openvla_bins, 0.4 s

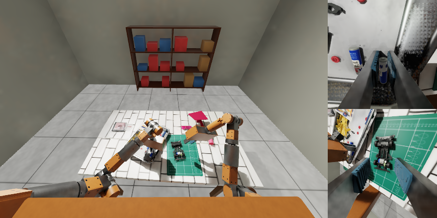R 157 207 707, -47 57 67, 87 18 46, 39. L -77 289 779, -1 75 66, 95 22 -24, 13. Base. Camera 753, 0 -75 -66

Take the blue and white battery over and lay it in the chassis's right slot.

128 128 128 128 128 128 111 127 116 118 128 128 129 20 128 128 128
